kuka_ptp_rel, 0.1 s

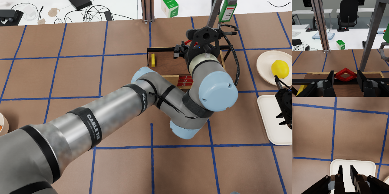R joints 59 -107 129 -114 -90 234, 360 -439 180, 0 0 -100, 100 8 0, 19. L joints -132 -124 -89 -5 126 -24, 612 -150 277, 86 0 -51, -1 -100 -1, 51. Camera 177 -12 798, 42 4 -91, -2 -100 -5

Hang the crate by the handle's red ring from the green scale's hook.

R: GRIP(18.3)
L: PTP_REL {A1 -0.36, A2 -0.42, A3 0.90, A4 -0.64, A5 0.16, A6 -0.27}
L: GRIP(11.6)
